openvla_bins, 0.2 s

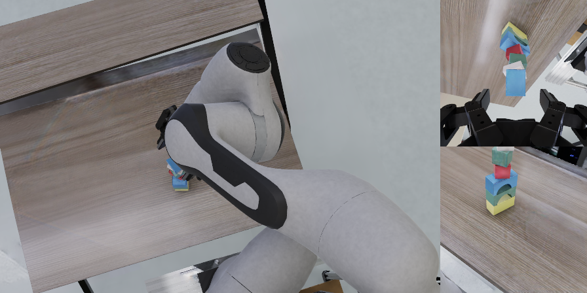R -85 25 1174, -39 48 79, 63 76 -16, 69. Camera 1364, 0 -20 -98

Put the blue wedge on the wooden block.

135 119 110 128 127 128 255
